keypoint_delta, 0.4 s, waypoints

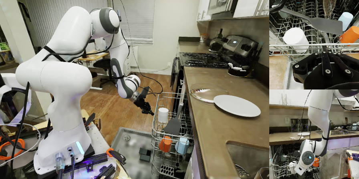R 130 598 766, 72 66 -21, -28 0 -96, 0. Camera 410, 0 46 89, 100 0 0

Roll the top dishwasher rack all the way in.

R581508483506496507505496499
